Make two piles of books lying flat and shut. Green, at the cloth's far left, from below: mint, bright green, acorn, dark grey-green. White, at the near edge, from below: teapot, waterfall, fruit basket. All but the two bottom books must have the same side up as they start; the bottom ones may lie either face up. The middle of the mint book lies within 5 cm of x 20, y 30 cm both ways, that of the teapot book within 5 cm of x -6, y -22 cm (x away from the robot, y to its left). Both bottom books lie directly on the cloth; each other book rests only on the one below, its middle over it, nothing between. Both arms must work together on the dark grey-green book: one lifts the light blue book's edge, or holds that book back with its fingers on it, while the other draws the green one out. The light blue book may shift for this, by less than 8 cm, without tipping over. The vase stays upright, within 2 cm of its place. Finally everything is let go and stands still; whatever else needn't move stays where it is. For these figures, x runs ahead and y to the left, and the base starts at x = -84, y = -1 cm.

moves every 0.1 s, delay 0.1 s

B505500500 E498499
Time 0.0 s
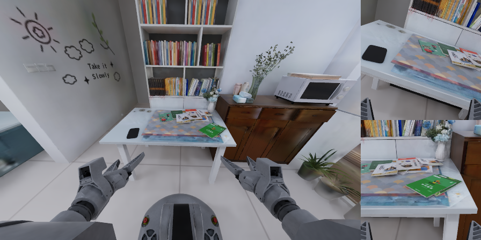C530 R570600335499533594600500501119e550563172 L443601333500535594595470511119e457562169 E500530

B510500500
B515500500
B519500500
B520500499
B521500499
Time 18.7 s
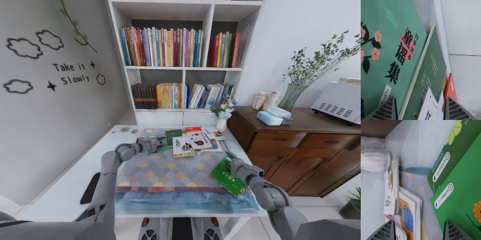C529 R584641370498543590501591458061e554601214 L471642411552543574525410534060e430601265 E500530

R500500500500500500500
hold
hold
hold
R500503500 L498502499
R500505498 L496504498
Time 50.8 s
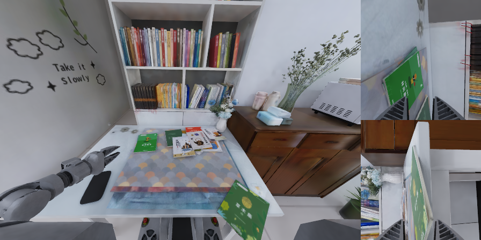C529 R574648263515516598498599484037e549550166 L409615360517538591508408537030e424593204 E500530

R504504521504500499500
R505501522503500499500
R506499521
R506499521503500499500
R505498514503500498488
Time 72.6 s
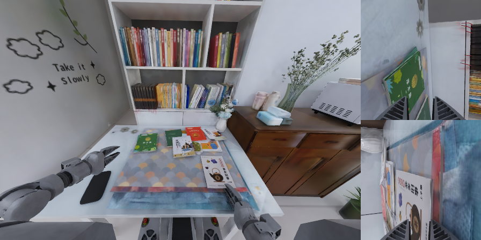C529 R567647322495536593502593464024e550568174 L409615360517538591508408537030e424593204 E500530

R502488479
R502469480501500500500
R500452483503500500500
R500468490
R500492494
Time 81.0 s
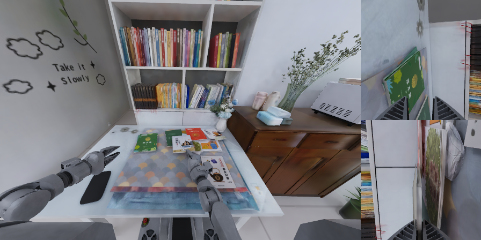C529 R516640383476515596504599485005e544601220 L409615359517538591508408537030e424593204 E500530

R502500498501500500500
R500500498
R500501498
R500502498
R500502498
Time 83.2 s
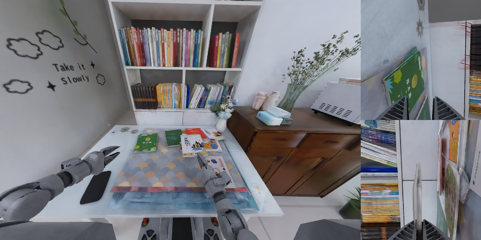C529 R534630364479502598501600498004e554595201 L409615359517538591508408537030e424593204 E500530

R525503472499500499497
R514502482e502491486
R514503482e501491487
R520501478500501501497
R526503474
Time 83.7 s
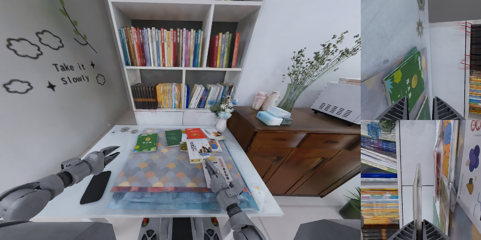C529 R545631353479503598502600497004e558590193 L409615359517538591508408537030e424593204 E500530

R514503483
R514503483499501500497
R520501478
R526503474499501500497
R523506473497500500497
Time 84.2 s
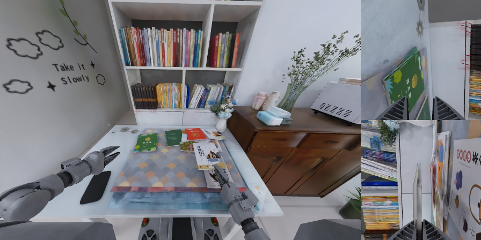C529 R556632343481504598502600497004e562585187 L409615359517538591508408537030e424593204 E500530

R523508473497500499497
R515506481
R511510483496501500497
R512513482495501500497
R510517484493500499497
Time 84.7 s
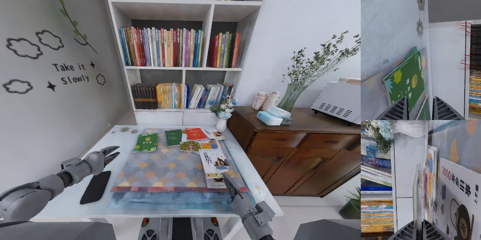C529 R565635333482509598503600492004e566579181 L409615359517538591508408537030e424593204 E500530

R505519487492500499497
R501512494492500499514
R500505500493500499511
R500505501492500499513
R500510499491500498505
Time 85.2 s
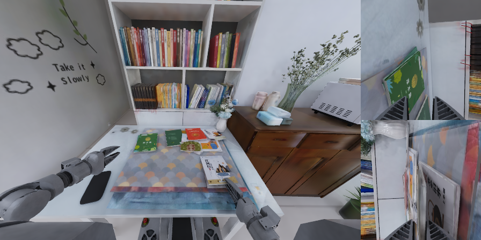C529 R567642329482522596505598479015e567575178 L409615359517538591508408537030e424593204 E500530

R501511498492500498507
R502511498492501499505
R504507494494501499505
R505502490496501499500
R505502486497501499500
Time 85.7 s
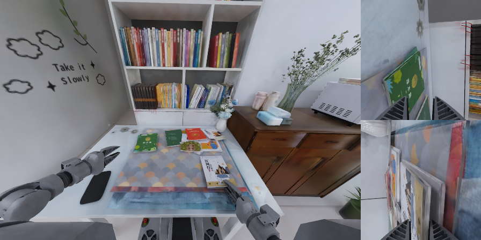C529 R567646327482534592507594467022e568573176 L409615359517538591508408537030e424593204 E500530

R505502485
R506500484498501500500
R505499483
R504492481499500500505
R504488479499500500505
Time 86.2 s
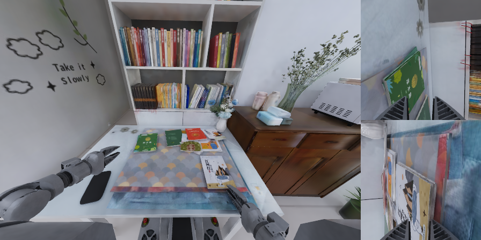C529 R569645320483536592508593464024e568566172 L409615359517538591508408537030e424593204 E500530

R503468481501500500506e492469484
R502451484503501501500e490462483
R500467490
R499492494
hold
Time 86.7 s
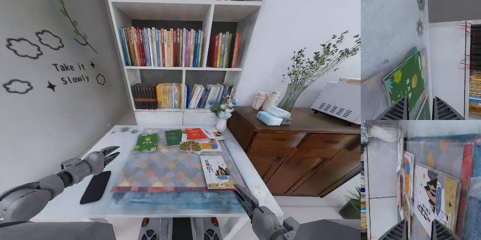C529 R570630313483534593507594467030e566554166 L409615359517538591508408537030e424593204 E500530

hold
hold
R505501514
R509501529
R510499536
R510499537
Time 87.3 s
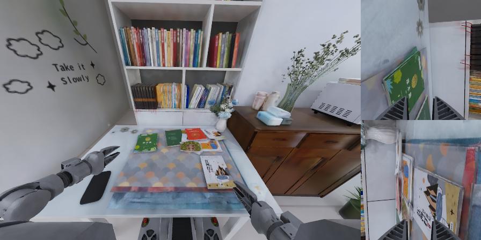C529 R572631319484535592506594466030e568559168 L409615359517538591508408537030e424593204 E500530

R512499538500501499500
R512498537
R513497537
R514499539
R513499537
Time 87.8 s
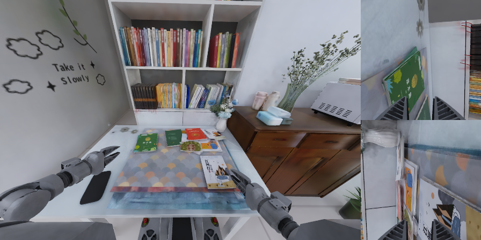C529 R576632335484535592506594465030e574573178 L409615359517538591508408537030e424593204 E500530

R513498538
R514498539500501500500
R514497538
R514497538e506525532
R514498539501502499500e505525534
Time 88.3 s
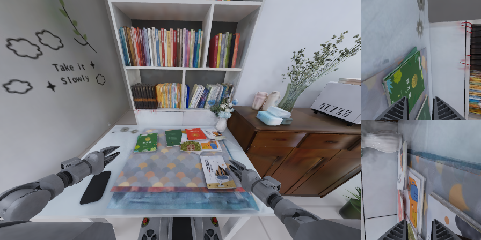C529 R582633352484536592506593464030e580586191 L409615359517538591508408537030e424593204 E500530

R512497537
R511498537
R512498538
R511498537500501500500
R511498537
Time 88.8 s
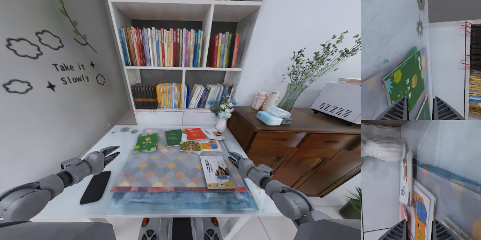C529 R587633369486536592506593465030e583595206 L409615359517538591508408537030e424593204 E500530

R512498539
R512497537
R511497537
R510498538500501500500
R510497537e501508539
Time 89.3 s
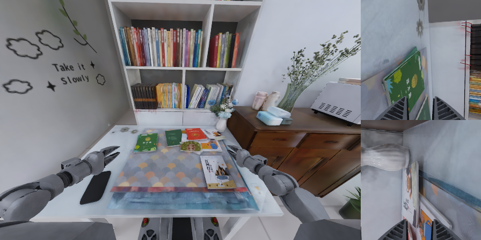C529 R593634385487536592506593464030e587600223 L409615359517538591508408537030e424593204 E500530

R511496537
R510497538
R509497537499500499500
R510498537
R509498535
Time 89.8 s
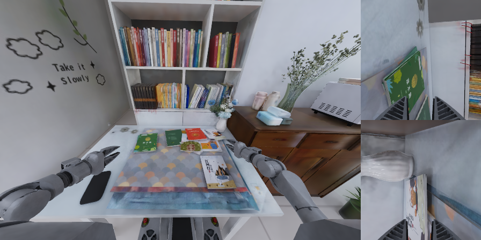C529 R598635402488538592506593463030e588602240 L409615359517538591508408537030e424593204 E500530

R507498530
R504498524
R502501520
R502502516
R501501513
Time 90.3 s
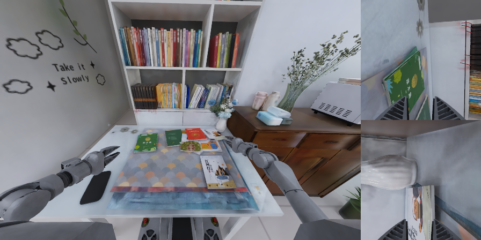C529 R600637413488538592506593463030e589601252 L409615359517538591508408537030e424593204 E500530

R500501510
R499502508
R499502507
R498502507
R498502507
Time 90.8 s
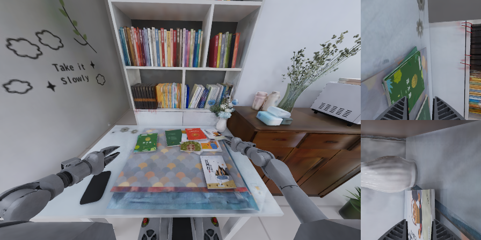C529 R601639417488538592506593463030e588601256 L409615359517538591508408537030e424593204 E500530

R498502506
R498501505
R498500504
R498499503
R499498502
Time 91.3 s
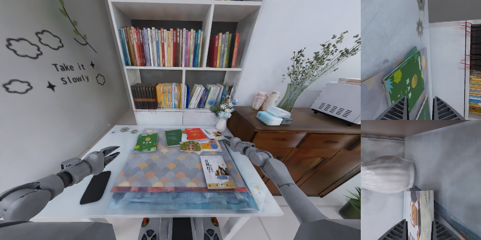C529 R600640418488538592506593463030e588601258 L409615359517538591508408537030e424593204 E500530

R498499502
R498499502e495501502
hold
R501499501
R502499500
hold
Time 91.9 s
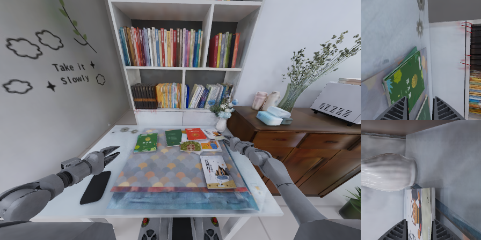C529 R599640419487537592506593463030e587601259 L409615359517538591508408537030e424593204 E500530

hold
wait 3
R500502501
R500504502
R499505503
R498504502
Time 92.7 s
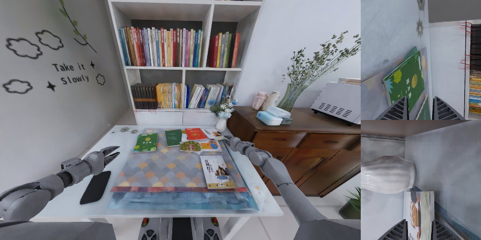C529 R601640419488538592506593463030e587601259 L409615359517538591508408537030e424593204 E500530

R497505502500501501500
R497506502
R498507502
R500504502
R500504502
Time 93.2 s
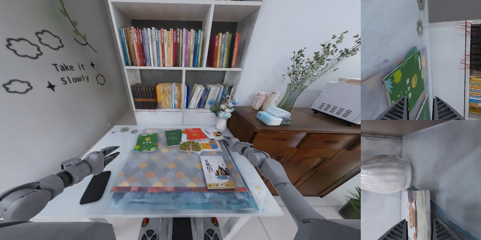C529 R600642420488537592505593463030e586601260 L409615359517538591508408537030e424593204 E500530

R499505503
R499506503
R499504502
R499504502
R498506502
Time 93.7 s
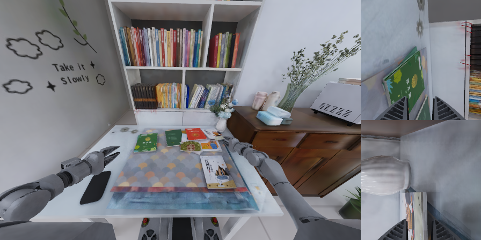C529 R600644421489537592505593463030e585601262 L409615359517538591508408537030e424593204 E500530

R498506502
R498504502
R498504501
R497505500
R497507500
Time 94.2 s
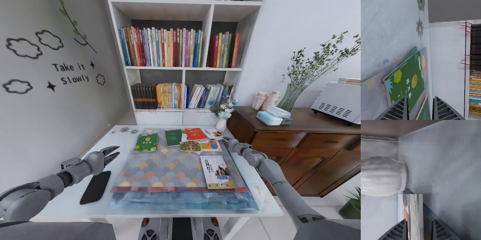C529 R600646422489537592505593463030e585601263 L409615359517538591508408537030e424593204 E500530

R497507500
R497506500
R500500500
hold
hold
